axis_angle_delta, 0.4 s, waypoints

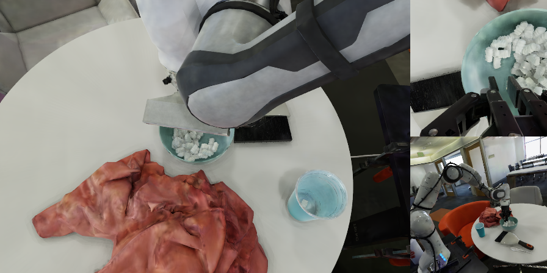R 608 -124 95, -16 1 -99, 97 -18 -16, 19. Camera 599 162 606, 3 -45 -89, -100 -7 0

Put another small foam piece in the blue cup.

position: -0.6 -0.3 -7.5; rotation: 0.18 -0.80 0.57 4.5; gripper: 1.9
